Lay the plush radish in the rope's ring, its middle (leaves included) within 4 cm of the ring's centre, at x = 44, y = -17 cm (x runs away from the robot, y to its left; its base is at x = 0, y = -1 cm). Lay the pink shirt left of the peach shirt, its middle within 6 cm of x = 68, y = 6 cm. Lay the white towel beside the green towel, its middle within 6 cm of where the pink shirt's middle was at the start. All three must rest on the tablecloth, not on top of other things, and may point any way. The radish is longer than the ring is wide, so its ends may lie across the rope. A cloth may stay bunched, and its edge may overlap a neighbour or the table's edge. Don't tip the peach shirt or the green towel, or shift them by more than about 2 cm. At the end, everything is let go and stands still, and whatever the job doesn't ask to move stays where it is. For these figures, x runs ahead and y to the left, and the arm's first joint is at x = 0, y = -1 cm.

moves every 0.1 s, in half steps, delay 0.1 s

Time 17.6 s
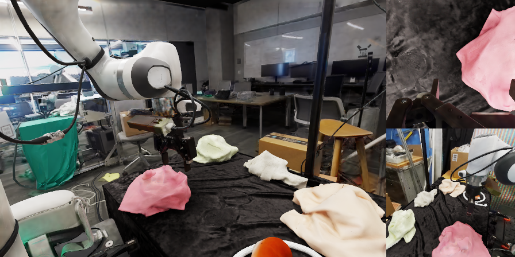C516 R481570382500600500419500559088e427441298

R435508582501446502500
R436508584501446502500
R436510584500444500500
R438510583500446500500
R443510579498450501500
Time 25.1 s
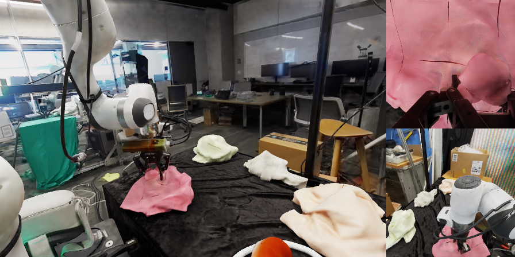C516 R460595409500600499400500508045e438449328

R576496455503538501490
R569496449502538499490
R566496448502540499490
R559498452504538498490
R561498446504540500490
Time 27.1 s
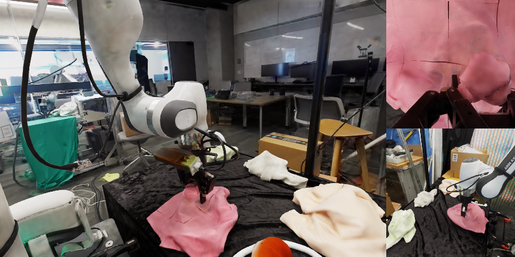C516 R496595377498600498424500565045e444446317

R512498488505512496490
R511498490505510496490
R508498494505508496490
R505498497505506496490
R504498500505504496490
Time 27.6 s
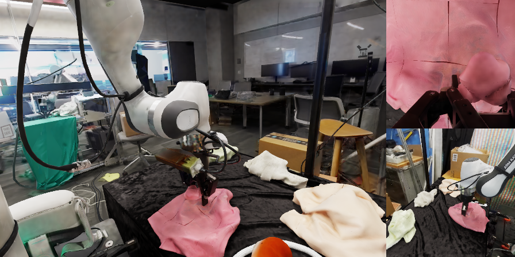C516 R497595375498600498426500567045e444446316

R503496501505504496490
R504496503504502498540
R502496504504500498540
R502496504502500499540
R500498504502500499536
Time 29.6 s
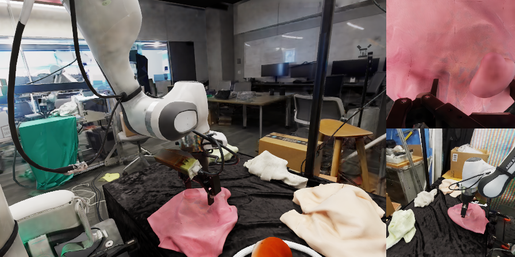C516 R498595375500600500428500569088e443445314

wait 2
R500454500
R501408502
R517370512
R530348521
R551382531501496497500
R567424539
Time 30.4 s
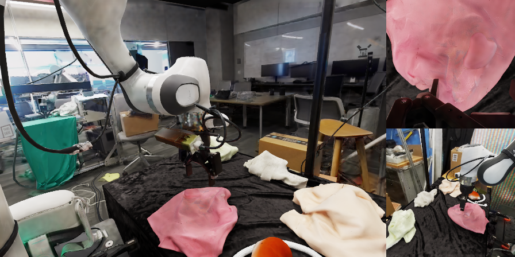C516 R501575379499600501428499569088e438443308

R581466543497494499500
R568498531496492502500
R577516536495490503500
R584526541495490503500
R595526550496490502500
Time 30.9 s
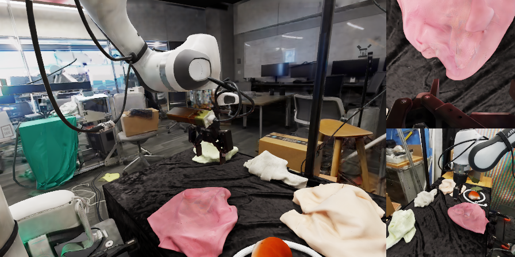C516 R510568385501600501427500568088e439443308

R580524541496492502500
R582526545497492504500
R583524549497492504500
R593522555499490503500
R579522544499492503500
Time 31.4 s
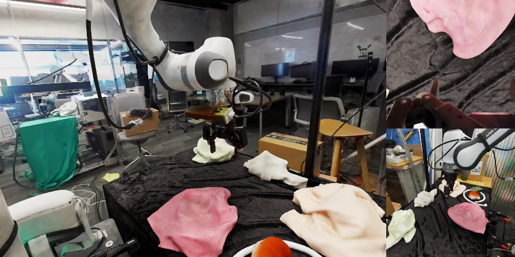C516 R522569393501600500425501566088e447447318

R582526545500492504500
R585526548498492505500
R593526555498490505500
R580526546499492503500
R582528549499492503500
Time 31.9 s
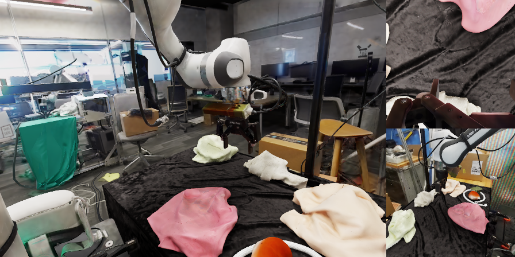C516 R534569401501600500424501565088e455453326

R585530552499492503500
R592528558500490504500
R579526549500490504500
R583530549500490504500
R588530553500490504500
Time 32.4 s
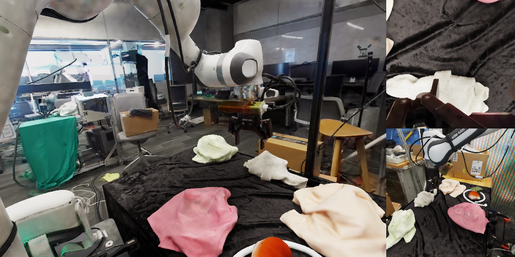C516 R547570410501600500422501562088e464463335

R590530559502492504500
R580530550502492504500
R574532547502492504500
R567532541501492502500
R562530537501494502500
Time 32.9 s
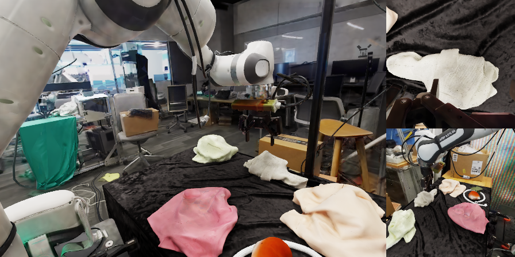C516 R558571418501600499421501561088e471473341

R556528533502494504500
R551528527502494504500
R544528523502494504500
R541528520502494504500
R537528518502494504500
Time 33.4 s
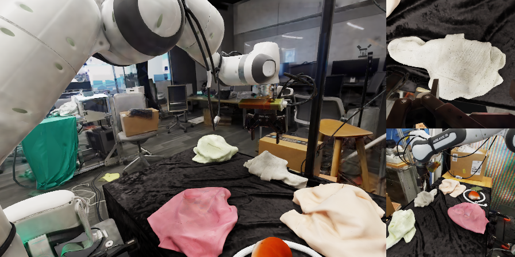C516 R563571422501600499420501561088e475480344

R535526517502494504500
R535526517503494501500
R530526512503494501500
R524526508503494501500
R520526504502494504500
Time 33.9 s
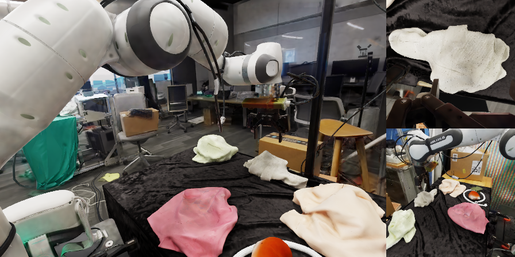C516 R567572425501600499420501560088e478486346

R516526501502494504500
R516526501502494504500
R515526499502494504500
R513524500
R509516500
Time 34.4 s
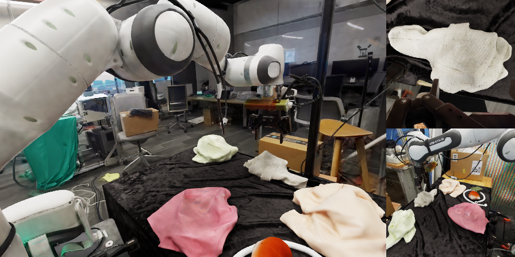C516 R568574425500600499419500558088e479488346

R505508502
hold
R497494504
R496494502
R497496499
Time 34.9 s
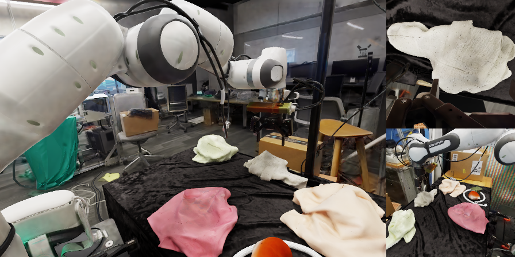C516 R569575425499600500418499558088e480491346

R496498497
R498500496
R498500496
R498500496
R498500496
R498500496
R498500496
R498500496
R498500496
R498500496
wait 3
R497496499
R498496501
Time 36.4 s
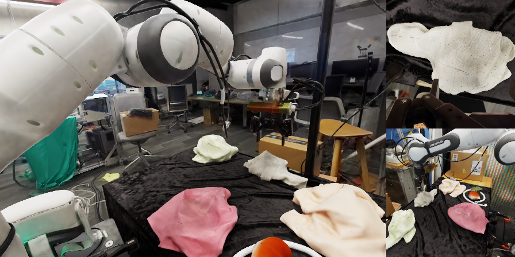C516 R569575425499600500418499558088e480491346

hold
hold
hold
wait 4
R499530503
R496560506502496499500
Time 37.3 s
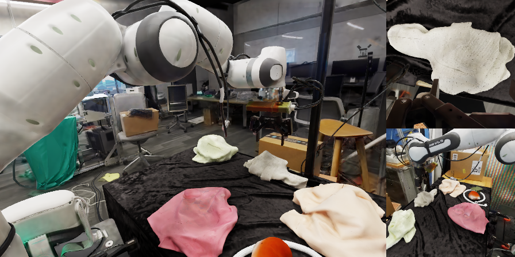C516 R569575425499600499418499558088e480490346

R495568507
R495576507
R499572507
R502564508
R504556509
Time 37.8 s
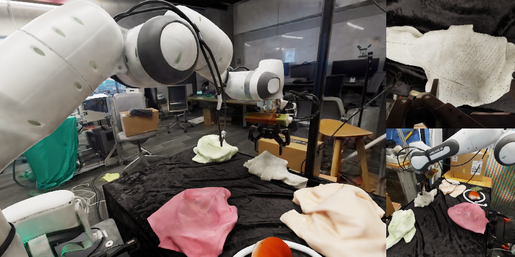C516 R567587424499600499418500557088e480492347

R504548509
R505542511
R505536511
R505526511
R505524511
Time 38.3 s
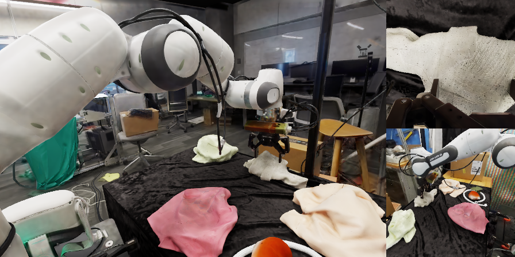C516 R567593424499600499418500557088e481494348

R505526511
R505528511
R505532511
R504528509
R503524510
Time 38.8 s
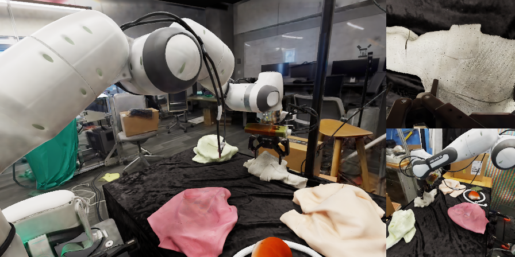C516 R567595424499600499418500557088e481495348

R503518510
R503514512
R503512512
R503512512502496499460
R504512509502496499460
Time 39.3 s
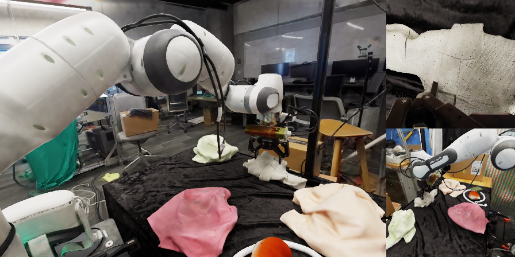C516 R567596424500600499418500557087e481496348

R504510509502496499460
R503512505500496500460
R505514502500496500460
R507516497498498501460
R506518495498498501460
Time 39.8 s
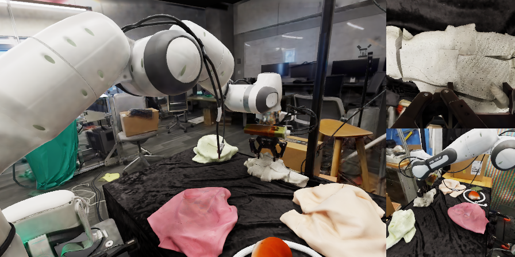C516 R567595426500600500418500557056e481496349

R506518495498498501460
R506518495498498501460
R506516495
R505516493
R505516493
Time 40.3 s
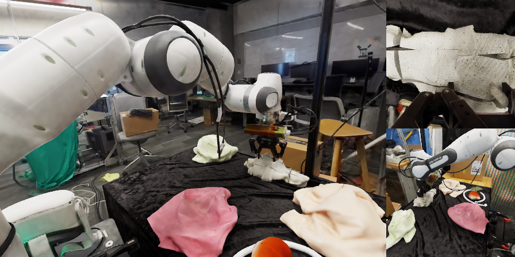C516 R567595426500600501417500556054e481496349

R505516493
R505516493
R505516493
R505516493
R505516493
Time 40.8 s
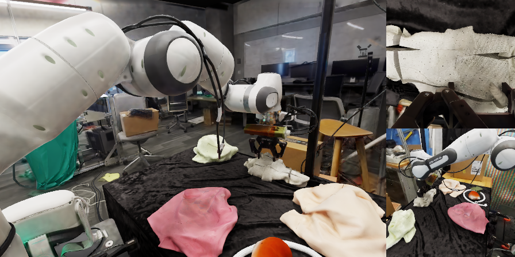C516 R567595426500600501417500556054e481496349

R505516493
R505516493
R505516493
R505518493
R474514492498490501490
R446510493498482501490
R415508490498476501490
R388504485496472502490
R374504479495472503490
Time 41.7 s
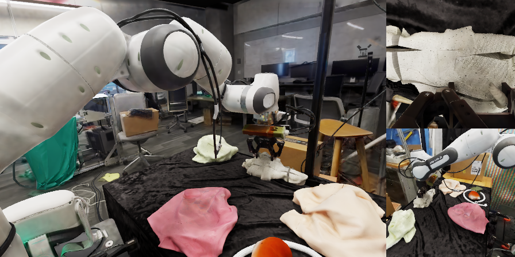C516 R564595428501600502414500551054e479493348

R365506469493470503490
R365508459493470503490
R369508454493470503490
R371506449493470503490
R372506446492470502490
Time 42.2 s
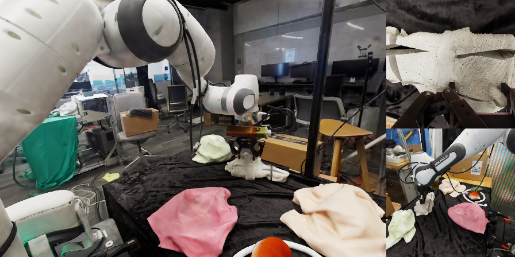C516 R546595429501600503407500536052e472480347

R374506445492470502490
R374506445494470501490
R373506444494470501490
R377506444494472501490
R378504441494470501490
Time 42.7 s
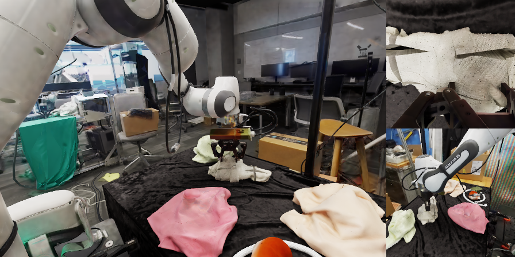C516 R526595426500600502402500518052e464469343

R378504441494470501490
R382504439494470501490
R382504439494470501490
R381504437493470499490
R385504438495470498490
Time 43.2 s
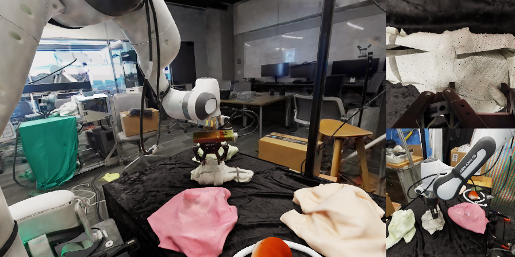C516 R509595423499600502400499503052e458462339

R385504436495470498490
R386504435495470498490
R390502433495470498490
R389502431495470498490
R389502431495470498490
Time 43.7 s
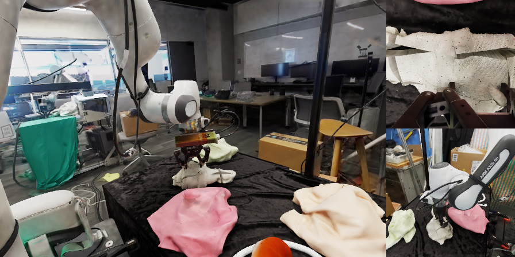C516 R490595418499600502401500485052e451456334

R394502431495470498490
R395502431495470498490
R400502431495470498490
R408502433495472498490
R434502441495480498490
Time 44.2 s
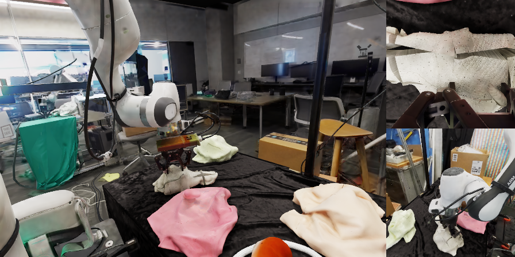C516 R474595413499600502404500470052e445452330

R444502445495482498490
R453502449496484497490
R457502452496484497490
R458502454496486497490
R466502457496488497490
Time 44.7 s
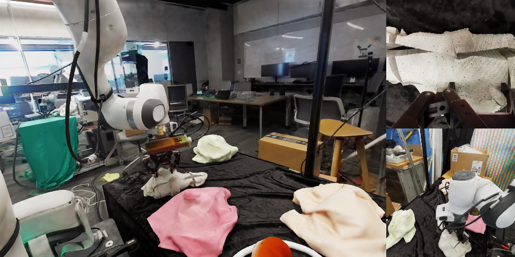C516 R464595409499600501408500462052e442449327

R471502458496490497490
R474502459496490497490
R473502462496490497490
R472502460495490498490
R470502461495490498490
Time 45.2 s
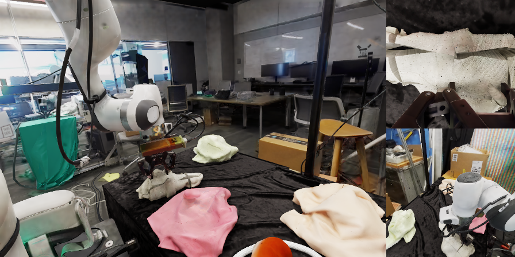C516 R461595407499600501409500459052e440449326

R475502463496492497490
R482502467496494497490
R487502469496494497490
R490502469496496497490
R491502469496496497490
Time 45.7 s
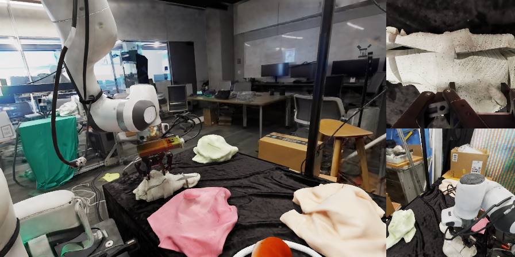C516 R459595406499600501410500457052e439448326

R492502470496496497536
R493502472497496499536
R494502474497496499536
R496500478497498499528
R498498483497498499520
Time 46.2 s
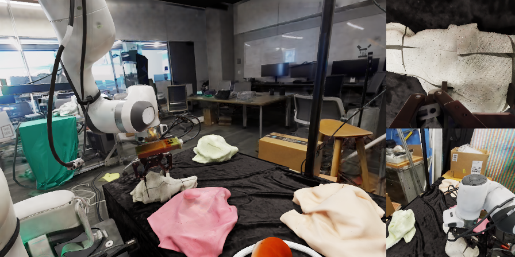C516 R458596404499600500410499456072e439448325

R500496491499498498511
R504494498
R505490506
R506490508
R505492506
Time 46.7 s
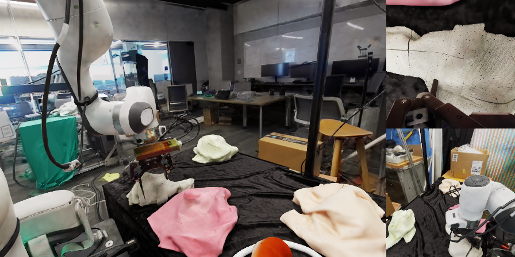C516 R457596402500600499411499455088e438447324

R503494505
R502498504
hold
hold
hold
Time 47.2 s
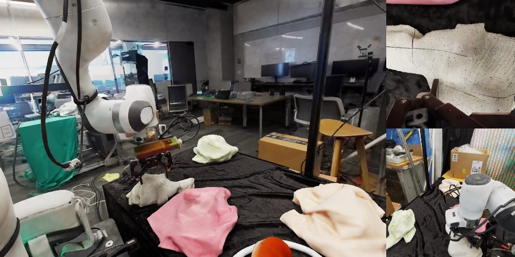C516 R458595402500600500411500455088e438447323

hold
hold
hold
hold
hold
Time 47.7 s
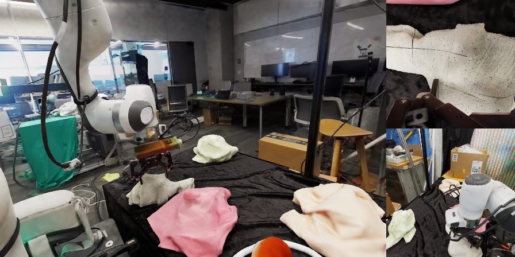C516 R458595402500600500411500455088e437447323

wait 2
R501458502
R501414502
R510376493498502501500
R517350485501504502500
R526372472501520502500
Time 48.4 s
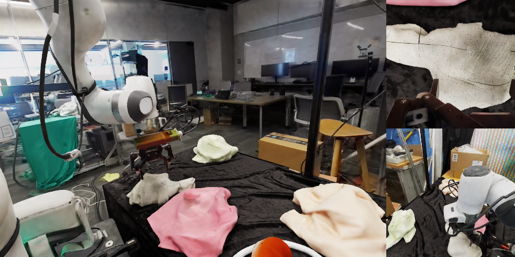C516 R459586403501600499411500455088e435445318

R531402463503534501500
R535442457502546504500
R539470452502554504500
R540488450501558506500
R542496449501558506500
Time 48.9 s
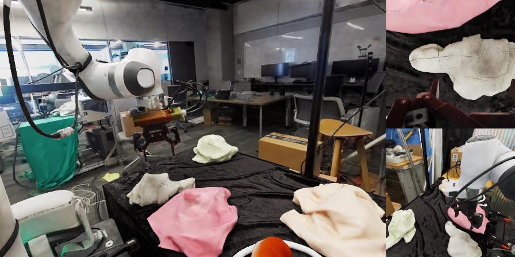C516 R468571398502600499403502474088e428442306

R541500451503560505500
R542500453502560504500
R540500454502560504500
R540500454504560503500
R540500454504558503500
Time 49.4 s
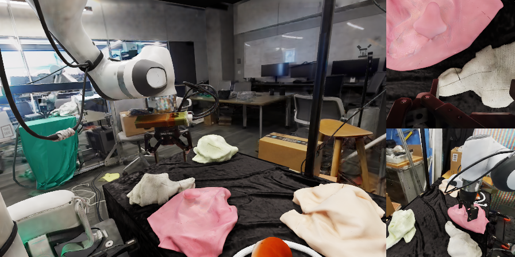C516 R479571390501600498401501512088e428442304

R543500455504558503500
R544500457504558503500
R544500457504560503500
R542500458503558501500
R539500461503554501500
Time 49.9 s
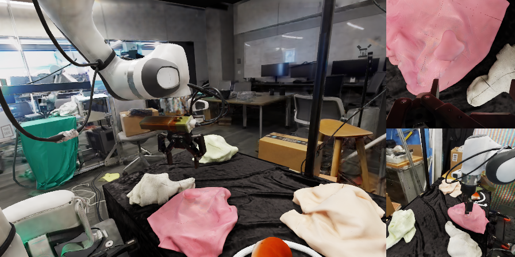C516 R488571383500600498409501541088e429442303

R527500469503544501500
R523502473503534501500
R518502478503526501500
R515502481503520501500
R514502482503516501500
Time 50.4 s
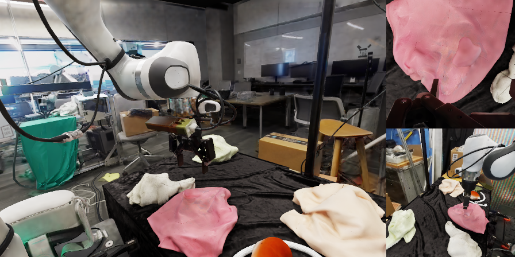C516 R495572378500600499420501560088e430441303

R513502485503514501500
R511502486503514501500
R512504488503514501500
R510504489503512501500
R507504492503510501500
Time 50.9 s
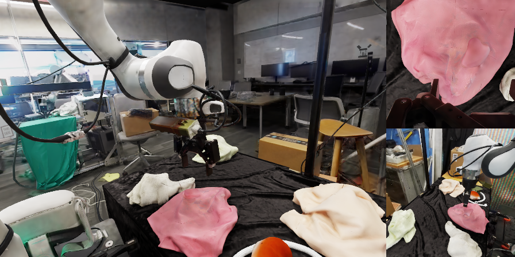C516 R498572375500600499424500565088e430441302

R502504495503508501500
R499504498502506499500
R497504499502506499500
R497504499502506499500
R497504499
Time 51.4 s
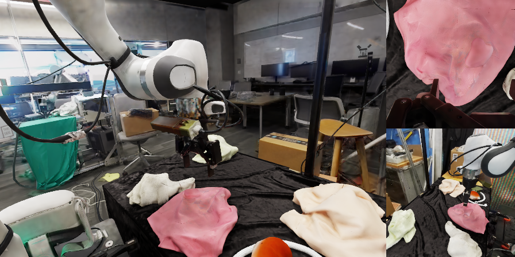C516 R499572374500600499425500567088e430441302

R498504501
hold
hold
hold
hold
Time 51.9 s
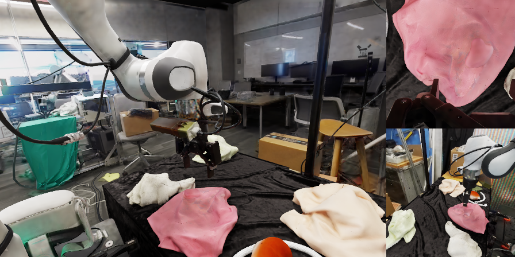C516 R499572374500600499427500568088e431442303

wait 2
R494526505
R488554508
R488578508
R489588510
R494570510
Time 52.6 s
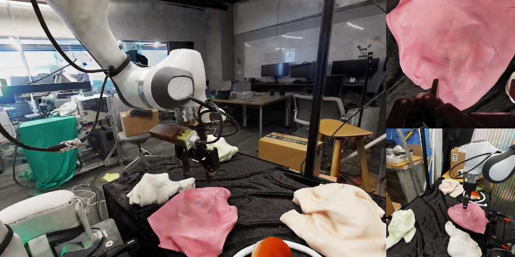C516 R498578374501600501427500568088e433442304

R499562507
R502550508
R503542505
R503538505
R502534504
